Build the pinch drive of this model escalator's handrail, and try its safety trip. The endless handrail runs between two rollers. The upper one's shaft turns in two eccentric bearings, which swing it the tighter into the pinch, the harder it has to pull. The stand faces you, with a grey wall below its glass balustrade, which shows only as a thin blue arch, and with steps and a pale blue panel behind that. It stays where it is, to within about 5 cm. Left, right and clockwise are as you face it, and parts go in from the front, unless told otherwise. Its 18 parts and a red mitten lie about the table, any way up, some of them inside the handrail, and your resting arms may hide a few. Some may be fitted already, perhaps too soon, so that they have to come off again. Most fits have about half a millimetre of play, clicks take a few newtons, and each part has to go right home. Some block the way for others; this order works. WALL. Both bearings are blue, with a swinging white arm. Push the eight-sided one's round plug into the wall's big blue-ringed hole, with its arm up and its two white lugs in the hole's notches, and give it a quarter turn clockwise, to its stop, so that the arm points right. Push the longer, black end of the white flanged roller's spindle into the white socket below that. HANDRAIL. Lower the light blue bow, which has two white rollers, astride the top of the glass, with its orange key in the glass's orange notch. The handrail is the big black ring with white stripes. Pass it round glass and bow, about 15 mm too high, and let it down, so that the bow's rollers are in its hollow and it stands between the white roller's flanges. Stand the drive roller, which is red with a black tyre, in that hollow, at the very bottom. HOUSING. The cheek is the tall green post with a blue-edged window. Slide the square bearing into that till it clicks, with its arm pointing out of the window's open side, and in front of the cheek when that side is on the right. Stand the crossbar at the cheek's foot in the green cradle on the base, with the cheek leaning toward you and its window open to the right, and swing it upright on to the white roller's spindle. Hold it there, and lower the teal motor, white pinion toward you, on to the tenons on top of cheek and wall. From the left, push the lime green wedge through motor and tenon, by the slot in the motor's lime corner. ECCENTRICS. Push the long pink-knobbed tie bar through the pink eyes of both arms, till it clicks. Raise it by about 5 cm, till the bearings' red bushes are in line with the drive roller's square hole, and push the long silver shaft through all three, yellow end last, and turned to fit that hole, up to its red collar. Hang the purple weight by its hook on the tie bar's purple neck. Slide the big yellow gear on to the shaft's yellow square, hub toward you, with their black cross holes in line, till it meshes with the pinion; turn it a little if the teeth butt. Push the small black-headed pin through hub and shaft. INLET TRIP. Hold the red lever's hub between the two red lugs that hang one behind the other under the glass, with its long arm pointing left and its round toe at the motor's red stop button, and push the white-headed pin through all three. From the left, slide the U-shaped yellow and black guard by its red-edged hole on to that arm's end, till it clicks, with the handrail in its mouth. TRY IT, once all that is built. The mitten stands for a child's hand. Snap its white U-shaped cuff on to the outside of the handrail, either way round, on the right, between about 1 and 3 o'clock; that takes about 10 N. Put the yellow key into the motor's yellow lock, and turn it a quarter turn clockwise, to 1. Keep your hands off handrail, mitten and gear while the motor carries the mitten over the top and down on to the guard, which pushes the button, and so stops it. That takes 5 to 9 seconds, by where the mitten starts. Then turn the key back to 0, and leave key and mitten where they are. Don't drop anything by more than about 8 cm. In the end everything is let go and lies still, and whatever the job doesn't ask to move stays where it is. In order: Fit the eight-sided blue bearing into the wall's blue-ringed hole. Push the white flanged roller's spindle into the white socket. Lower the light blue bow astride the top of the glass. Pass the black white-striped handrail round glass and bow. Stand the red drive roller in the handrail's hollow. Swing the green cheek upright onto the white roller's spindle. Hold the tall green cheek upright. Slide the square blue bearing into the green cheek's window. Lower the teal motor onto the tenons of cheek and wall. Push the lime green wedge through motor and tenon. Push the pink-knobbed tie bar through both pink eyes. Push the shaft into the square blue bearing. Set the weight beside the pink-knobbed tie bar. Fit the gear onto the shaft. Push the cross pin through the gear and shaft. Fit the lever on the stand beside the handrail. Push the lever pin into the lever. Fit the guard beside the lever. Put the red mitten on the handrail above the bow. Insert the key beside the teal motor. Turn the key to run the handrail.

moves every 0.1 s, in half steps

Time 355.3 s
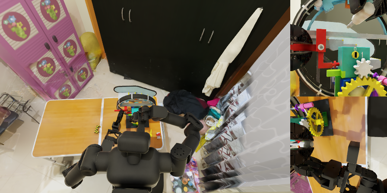C558 R478791372462591518408462496014e582758343 L457801399524500597500600500016e391787272

R486512502 L500494500
R463530506 L500496500
R444546510
R444546510
